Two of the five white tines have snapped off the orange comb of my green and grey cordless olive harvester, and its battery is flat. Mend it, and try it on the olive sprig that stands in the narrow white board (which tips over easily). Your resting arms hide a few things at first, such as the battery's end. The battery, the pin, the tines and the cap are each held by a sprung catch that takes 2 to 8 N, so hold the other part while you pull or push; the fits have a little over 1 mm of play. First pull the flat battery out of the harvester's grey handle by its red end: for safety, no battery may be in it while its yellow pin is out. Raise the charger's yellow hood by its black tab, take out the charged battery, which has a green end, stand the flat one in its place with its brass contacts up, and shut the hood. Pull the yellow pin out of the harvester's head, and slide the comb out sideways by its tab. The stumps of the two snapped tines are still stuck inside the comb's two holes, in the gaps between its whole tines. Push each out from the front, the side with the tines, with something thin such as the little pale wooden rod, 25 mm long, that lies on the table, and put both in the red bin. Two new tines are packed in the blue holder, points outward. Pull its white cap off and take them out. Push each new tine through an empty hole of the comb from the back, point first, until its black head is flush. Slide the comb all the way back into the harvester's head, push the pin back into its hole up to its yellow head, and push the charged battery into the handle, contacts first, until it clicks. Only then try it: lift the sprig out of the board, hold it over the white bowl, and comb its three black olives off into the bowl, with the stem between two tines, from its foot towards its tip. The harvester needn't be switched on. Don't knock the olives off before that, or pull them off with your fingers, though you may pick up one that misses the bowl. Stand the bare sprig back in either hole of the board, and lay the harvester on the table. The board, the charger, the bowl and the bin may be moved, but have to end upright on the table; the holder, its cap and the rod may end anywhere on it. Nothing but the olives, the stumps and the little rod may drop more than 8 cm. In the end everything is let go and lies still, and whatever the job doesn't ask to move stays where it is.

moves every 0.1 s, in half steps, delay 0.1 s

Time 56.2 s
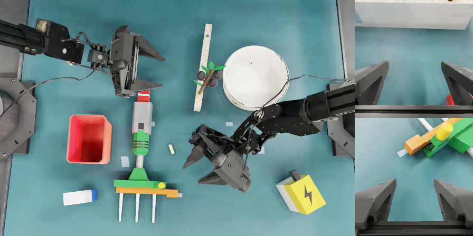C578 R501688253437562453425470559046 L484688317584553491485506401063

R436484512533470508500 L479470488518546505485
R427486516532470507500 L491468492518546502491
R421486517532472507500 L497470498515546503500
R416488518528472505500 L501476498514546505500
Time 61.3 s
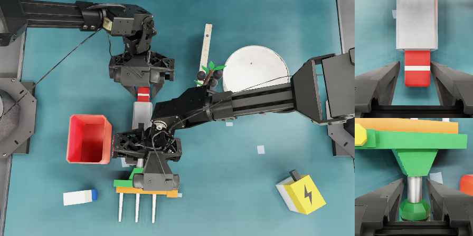C578 R471696258470587461405469503027 L474695304495585448400498505036

hold
hold
R500500500500498500481 L500500500500500500480
R500500500500500500481 L502500501500500500480
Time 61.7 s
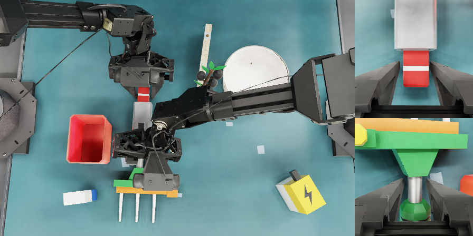C578 R471696258470587461405469503018 L474695305495585448400497505028

R500502500500500500490 L502500501500500500488
R502502501501500498492 L502500501500500500488
R500500500501500498492 L502498501500500500488
R500500500500500500492
L501500503
L501498506
L500500510
L502498518
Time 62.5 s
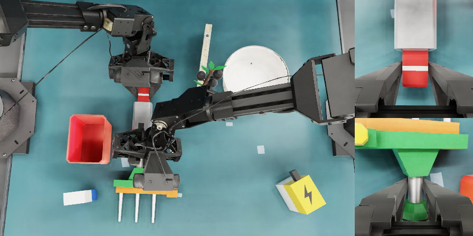C578 R471696258470587461405469503017 L474695305494585448400497505028

L503498528
L501498537
L503496563
L505496585
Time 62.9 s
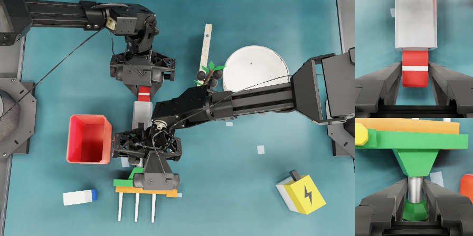C578 R471696260470587462405469504017 L474695306492584447400496507028

R500500493 L505496600502496497490
R501500491 L503496589
R501500491 L503494563
R501498491 L504494534
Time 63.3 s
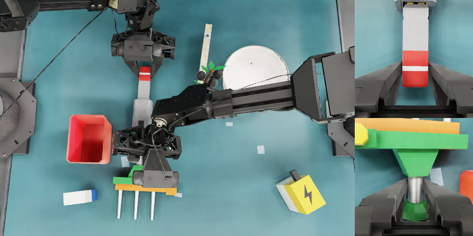C578 R471696260470587462405469504017 L474696321494585448400496505028

R501500491 L503492517
R501500491 L504492508
R500500493 L504492508
R506488492500506500490 L504494508
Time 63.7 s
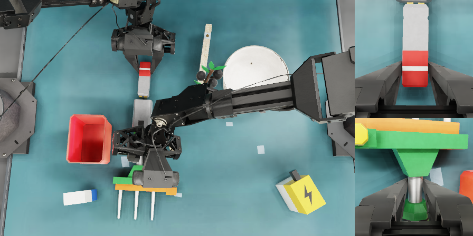C578 R471696260470587462405469504017 L474696322493585447400496505028

R507476490500512500490 L504494508
R509472494500514500490 L503494507
R510474500501522503490 L499496504
R510478507501534506490 L502496504
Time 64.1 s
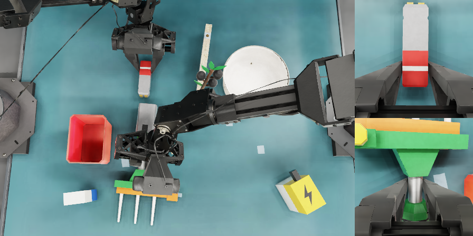C578 R473696257469588464405471511017 L475695323494585448400496506028

R503476514503526507490
R497480515503516507490
R495488518501512506490
R495492518500512507490
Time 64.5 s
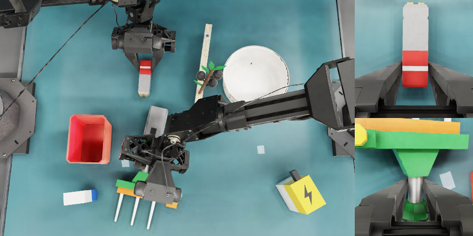C578 R474696256464588468407470521017 L475695323494585448400497506028

R496498517501512506490
R497498515501510503490
R499498516499506502490
R499498516
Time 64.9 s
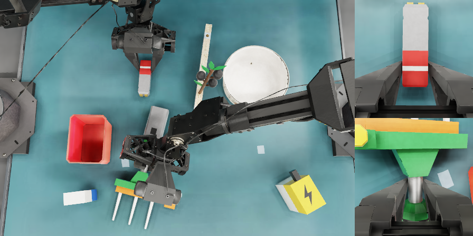C578 R474696256461587470408468524017 L475695323494585448400497506028

R499496516
R500498517
R500498517
R500498514
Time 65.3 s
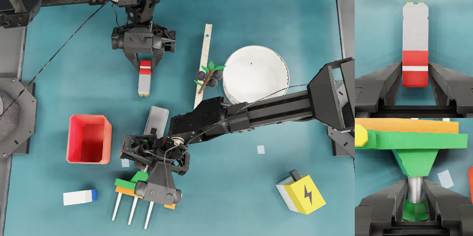C578 R474696256461587469409468524017 L475695323494585448400497506028

R498496513
R498498513
R499498512
R498496513
R498498511
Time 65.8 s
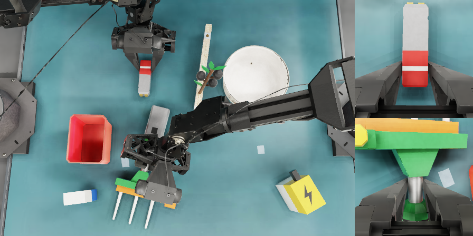C578 R474696257461587470409468525017 L475695323494585448400497506028

R497498508
hold
hold
hold
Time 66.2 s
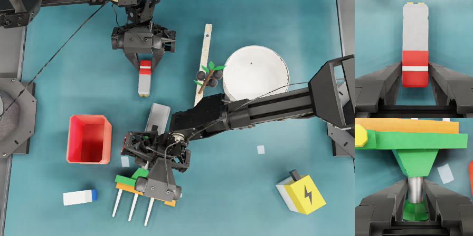C578 R474696258461587470409468525017 L475695323494585448400497506028

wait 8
R498500499502500501530
R499498497500500500530
R499498497500500500522
R501500496498500499505
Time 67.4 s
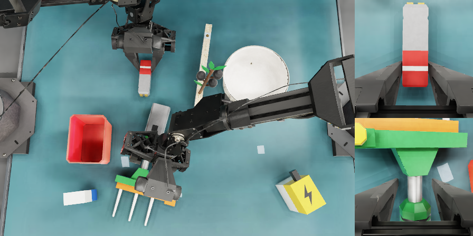C578 R474696259461587470409468525045 L475695323494585448400497506028

R498496496
R499498497
hold
hold
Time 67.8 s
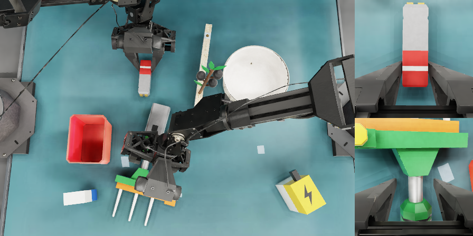C578 R474696258461587470409468526045 L475695323494585448400497506028

hold
R498468499
R498438499
R508428498492498516500
R518436498483498529500
R538454497484500535500
